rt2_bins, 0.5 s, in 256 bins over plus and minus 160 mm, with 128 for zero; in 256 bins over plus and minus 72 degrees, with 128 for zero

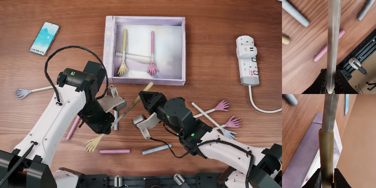R 282 23 120, 65 64 -41, 23 35 91, 12. L 170 141 130, -33 -24 -91, -61 -68 40, 8. Camera 40 30 906, 30 0 -95, -2 -100 -1

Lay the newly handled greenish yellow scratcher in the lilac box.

0 127 128 127 129 129 127 255 129 128 128 128 128 128 255
